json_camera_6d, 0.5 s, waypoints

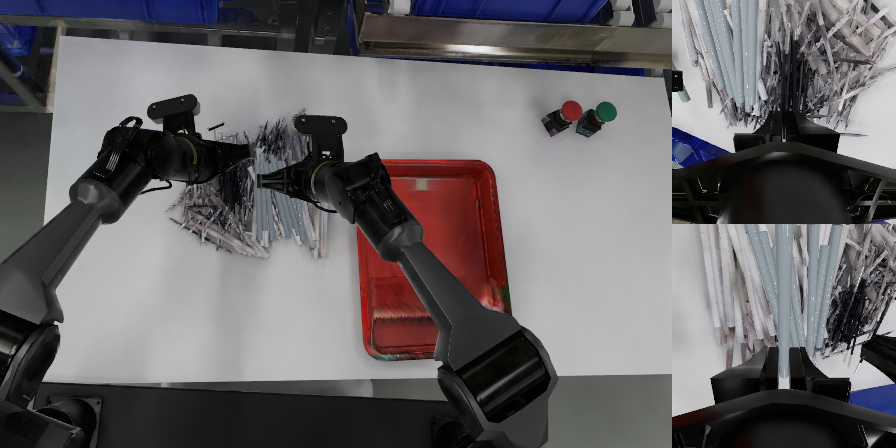R -60 -72 795, -40 -13 91, -92 4 -40, 8. L -185 -94 804, 20 -5 98, -96 16 21, 2. Camera 863, 14 -22 -97
{"right": {"position": [-0.060, -0.072, 0.795], "rotation": [-0.009, 0.991, 0.133, -0.917, 0.044, -0.397], "gripper": 0.008}, "left": {"position": [-0.185, -0.094, 0.804], "rotation": [0.171, 0.985, 0.013, -0.964, 0.165, 0.210], "gripper": 0.002}}

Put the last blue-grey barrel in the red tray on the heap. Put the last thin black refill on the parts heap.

{"right": {"position": [-0.100, -0.083, 0.792], "rotation": [-0.014, 0.988, 0.154, -0.914, 0.050, -0.403], "gripper": 0.000}, "left": {"position": [-0.189, -0.115, 0.813], "rotation": [0.177, 0.984, 0.029, -0.960, 0.166, 0.224], "gripper": 0.000}}
